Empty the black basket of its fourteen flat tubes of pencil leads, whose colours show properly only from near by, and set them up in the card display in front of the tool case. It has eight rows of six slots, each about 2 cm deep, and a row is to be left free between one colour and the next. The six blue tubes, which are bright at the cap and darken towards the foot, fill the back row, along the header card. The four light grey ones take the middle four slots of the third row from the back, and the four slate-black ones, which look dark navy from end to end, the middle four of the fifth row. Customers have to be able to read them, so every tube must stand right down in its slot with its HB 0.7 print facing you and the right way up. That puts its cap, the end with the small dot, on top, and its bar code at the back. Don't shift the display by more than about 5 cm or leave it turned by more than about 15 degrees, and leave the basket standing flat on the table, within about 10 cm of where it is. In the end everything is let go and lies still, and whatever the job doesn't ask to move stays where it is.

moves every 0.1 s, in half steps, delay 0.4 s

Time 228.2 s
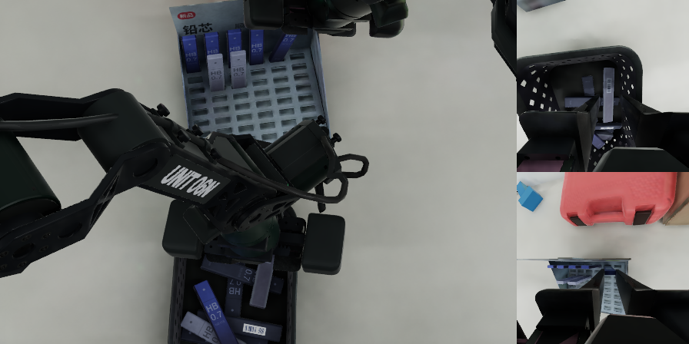C566 R514681381470588538595526514017 L502700311515599503598486484030

R508504497 L503512500
R508504497 L503510500
R499504498500500493490 L501508502
R494504499500502487490 L503508500
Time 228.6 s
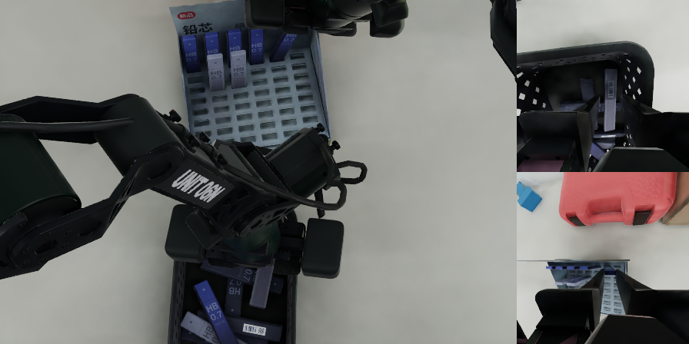C566 R514681381470588538595527514017 L503704312515599503598486484030

R490504500499502486490 L502504499500502497470
R490506500498502487490 L501500502500500497470
R491504502499500488490 L497500500500500500482
R490504500500500487490 L502498499500500500482
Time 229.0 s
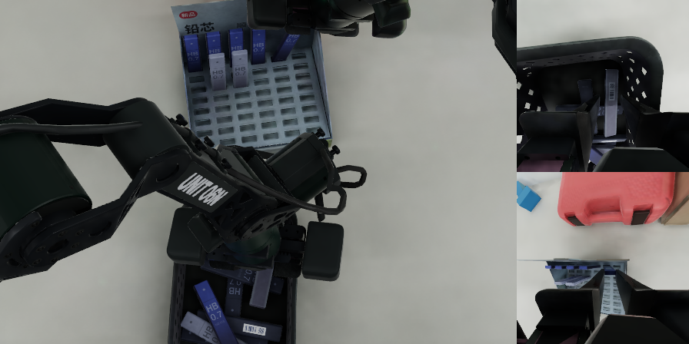C566 R514681381472588538596525514017 L503706311515599503598486484030

R492504499499500488490 L500500497500500500482
R496502501500502493490
hold
hold
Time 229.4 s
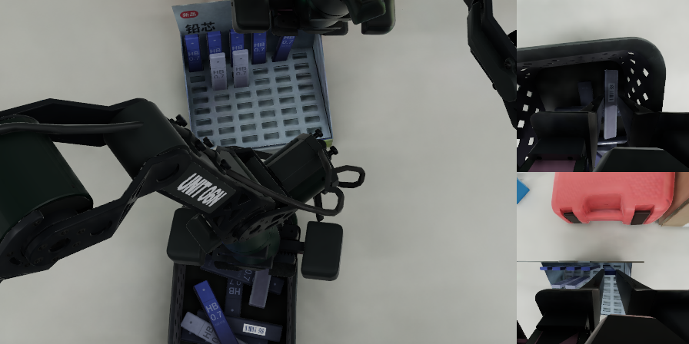C566 R513682381479590537598517514017 L503707312515599504598485484019

hold
hold
hold
hold
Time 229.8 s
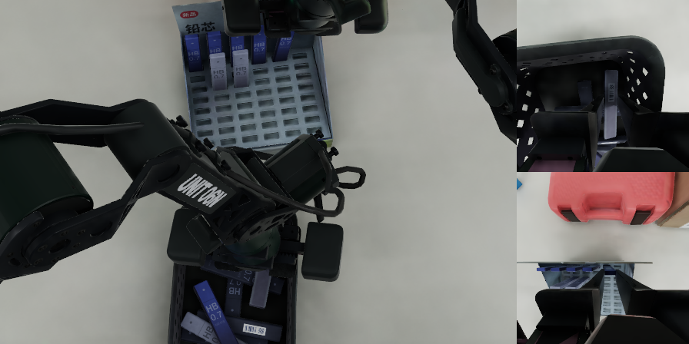C566 R511683381485591538598511513017 L503707312515599504598485484019

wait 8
R488502501499500488490 L500488500
R474506502499500476490 L500474503
R478508501501500482490 L497458500
R488508501501500494490 L499446498
R500510503 L496434501500502500490
R500506503 L494430505498504501490
R500504500 L495448504
